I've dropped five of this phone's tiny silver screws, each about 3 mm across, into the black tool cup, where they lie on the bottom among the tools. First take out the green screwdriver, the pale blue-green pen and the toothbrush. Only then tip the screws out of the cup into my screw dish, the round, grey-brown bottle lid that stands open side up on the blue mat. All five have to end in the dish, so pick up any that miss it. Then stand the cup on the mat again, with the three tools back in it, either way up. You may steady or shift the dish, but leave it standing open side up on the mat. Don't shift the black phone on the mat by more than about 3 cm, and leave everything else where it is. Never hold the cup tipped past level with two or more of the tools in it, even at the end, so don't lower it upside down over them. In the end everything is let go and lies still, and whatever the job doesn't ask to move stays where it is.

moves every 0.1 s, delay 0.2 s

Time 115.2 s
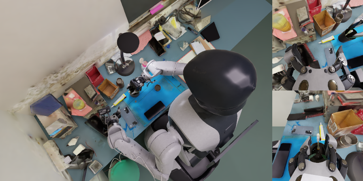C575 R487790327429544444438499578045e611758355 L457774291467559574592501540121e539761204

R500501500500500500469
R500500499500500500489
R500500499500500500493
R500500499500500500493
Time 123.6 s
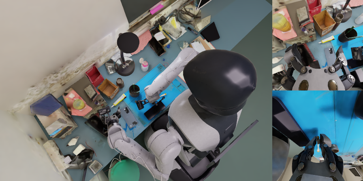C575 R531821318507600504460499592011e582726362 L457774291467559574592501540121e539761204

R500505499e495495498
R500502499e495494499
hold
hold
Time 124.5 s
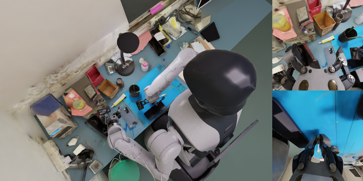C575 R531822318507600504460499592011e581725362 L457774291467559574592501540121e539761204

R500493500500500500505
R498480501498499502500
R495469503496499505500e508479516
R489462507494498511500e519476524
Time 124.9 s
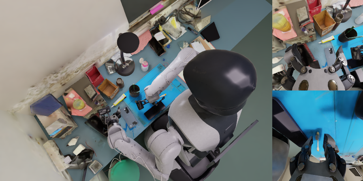C575 R531820318507600504460499592035e581723363 L457774291467559574592501540121e539761204

R486460510492496515500
R487463511491496515500
R487466512491497515500
R487471512491497515500
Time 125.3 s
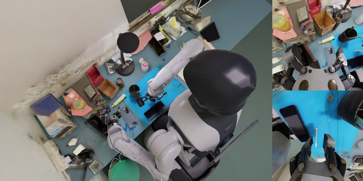C575 R526806320491599494455502589035e589716371 L457774291467559574592501540121e539761204

R487474512491497516500
R487478511491497515500
R488480511491497515500e534509511
R487484512491497515500e533512508
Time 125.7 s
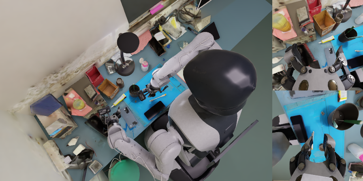C575 R520794323470593479449503586035e602714379 L457774291467559574592501540121e539761204

R489488510490498514500
R488491511491498514500
R490494511492498513500
R494498509495499508500
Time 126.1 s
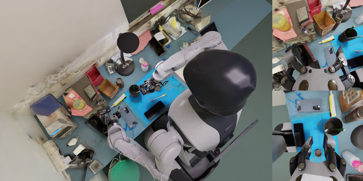C575 R514787326452581465443502582035e613717382 L457774291467559574592501540121e539761204

R495500507496499507500
R493498505495498508500
R495500506496499506500
R495500506497500505500
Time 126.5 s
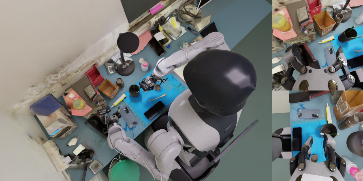C575 R511785329443570457440501580035e619720382 L457774291467559574592501540121e539761204

R496500504497500504500
R496500504497499504500
R496500504497499505500
R496500505497500504500e505510498
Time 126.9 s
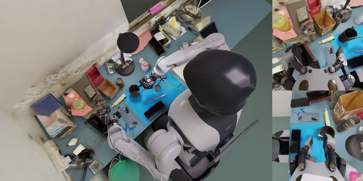C575 R509785330439563452439500579035e621722382 L457774291467559574592501540121e539761204

R499501503e504508498
hold
hold
hold
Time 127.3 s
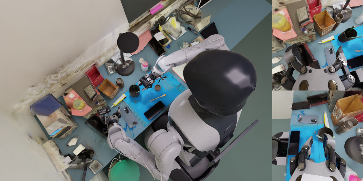C575 R508785331437559450438500579035e622724381 L457774291467559574592501540121e539761204

hold
R500501499500499504500
R499503498500499508500
R500507496499499512500
R500510495499499515500
R502512495498499515500
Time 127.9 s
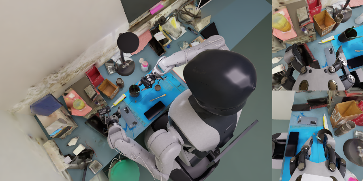C575 R507785331432553449437494578035e623726381 L457774291467559574592501540121e539761204

R501512495498499516500
R500514497499499512500
R499515497499499507500
R497511498499500506500
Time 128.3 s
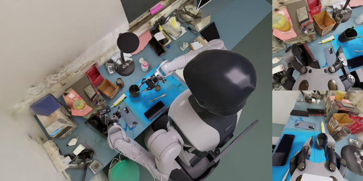C575 R506788329423534447439480576035e626733378 L457774291467559574592501540121e539761204

R498509498500500504500
R499508498
R498506499
R497506499
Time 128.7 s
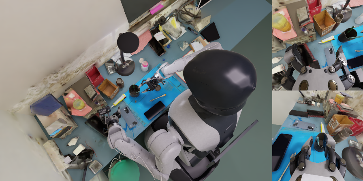C575 R506792328421528446440476576035e625737376 L457774291467559574592501540121e539761204

R497507499
R498506499e499507496
R499504499e500506497
hold
